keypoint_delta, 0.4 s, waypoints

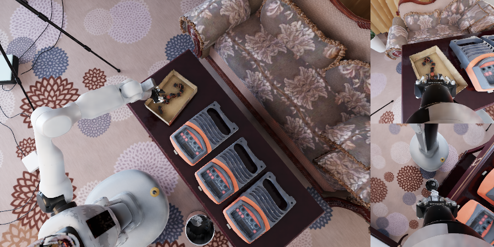R 106 1371 -363, 0 100 1, 29 -1 96, 25. L -107 1362 427, 47 86 19, 39 -1 -92, 36. Camera 1447, 0 98 20, 100 0 0

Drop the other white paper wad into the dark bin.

R498504497507500523492501476 L500499500496501506500500498
